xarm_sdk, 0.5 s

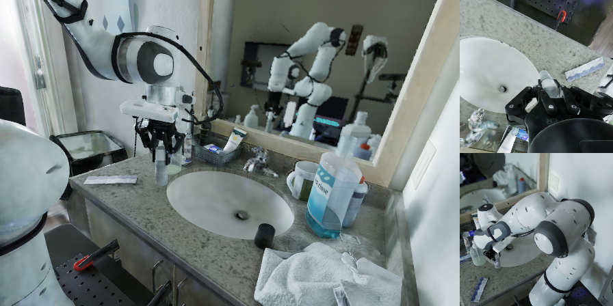R 389 98 105, -3 -1 -100, -35 94 0, 36. Camera -35 -369 403, 80 45 -39, 53 -84 11
arm.set_servo_cartesian([388.8, 98.2, 105.0, 179.8, -1.8, -159.8])
arm.set_gripper_position(347)

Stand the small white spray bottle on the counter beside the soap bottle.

arm.set_servo_cartesian([400.6, 156.7, 99.2, 180.5, 0.0, -161.0])
arm.set_gripper_position(0)
